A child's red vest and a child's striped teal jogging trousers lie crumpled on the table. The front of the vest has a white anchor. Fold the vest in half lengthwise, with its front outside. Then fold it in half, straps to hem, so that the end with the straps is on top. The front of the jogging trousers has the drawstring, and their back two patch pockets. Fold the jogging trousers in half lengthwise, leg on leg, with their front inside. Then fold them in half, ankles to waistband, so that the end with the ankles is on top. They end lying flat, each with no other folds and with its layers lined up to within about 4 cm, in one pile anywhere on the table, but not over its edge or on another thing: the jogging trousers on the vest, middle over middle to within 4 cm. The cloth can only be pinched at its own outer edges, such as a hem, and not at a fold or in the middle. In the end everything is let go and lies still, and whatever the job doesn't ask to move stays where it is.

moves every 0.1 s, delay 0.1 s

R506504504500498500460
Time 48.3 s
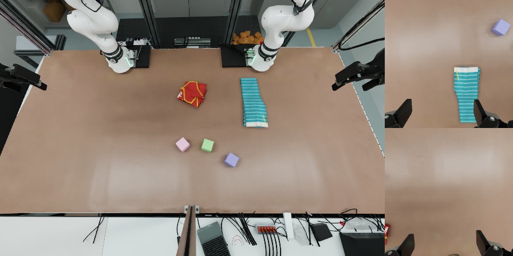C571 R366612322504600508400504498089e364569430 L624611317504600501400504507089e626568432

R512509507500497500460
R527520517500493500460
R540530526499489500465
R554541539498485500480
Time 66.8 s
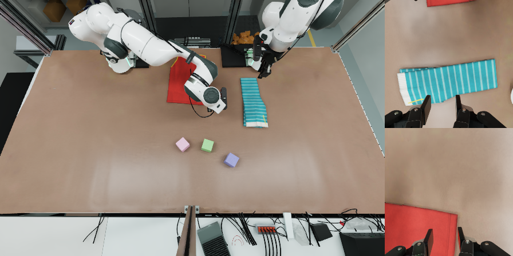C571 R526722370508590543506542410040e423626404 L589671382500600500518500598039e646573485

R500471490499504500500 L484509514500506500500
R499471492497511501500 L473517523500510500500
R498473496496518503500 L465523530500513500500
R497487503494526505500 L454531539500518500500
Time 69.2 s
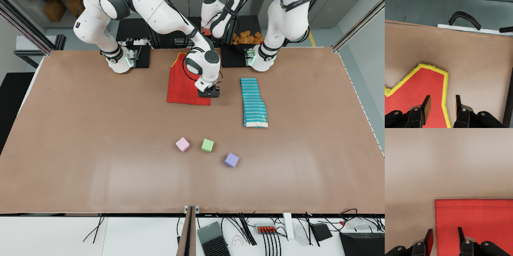C571 R525726382503600504400503506040e429605431 L524726476502600501600497508039e596571452

R511499496495501503500 L497499496498501502500
R512499496496500503500 L498499495498501502500
R511499496496500503500 L499500495498501502500
R512498496496499502500 L500500496
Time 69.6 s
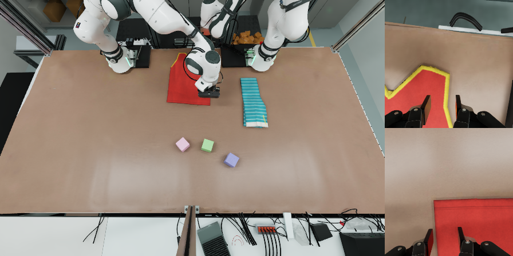C571 R524727382501600503400501507040e430606431 L523726476502600501600498508039e595571452

R513497495496499501500 L500500498
R511494496
R508494496 L502500500
R503494497 L503500499
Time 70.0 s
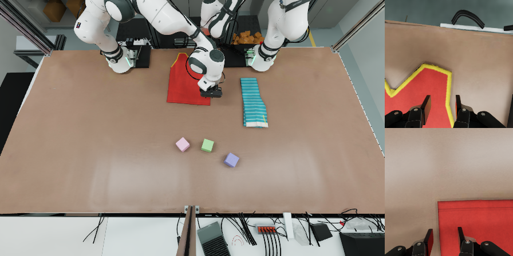C571 R528727381500600499400500506040e431608432 L523726476501600500600499507039e595571452

R500496498 L503500499
R498499500 L503500499
R498500501 L502499499
R498500501 L501499499
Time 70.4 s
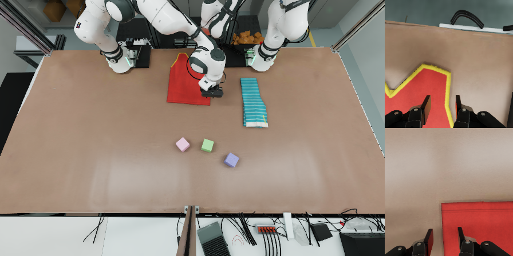C571 R528726381500600499400500506040e432608432 L523726476501600500600499507039e595571452

R498500501 L500498499
R498500501 L500498499
R498500501 L500498499
R498500501 L500498499
R498500502 L500498499
R498500502 L500498499
R498500502 L500498499
R499499502 L500498499
R499499501 L500498499
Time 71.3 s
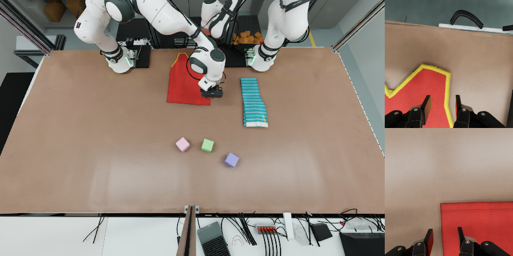C571 R528727381500600500400500506040e431608432 L523726476501600500600499507039e595571452

R500498501 L500498499
R500498501
R500498500
hold
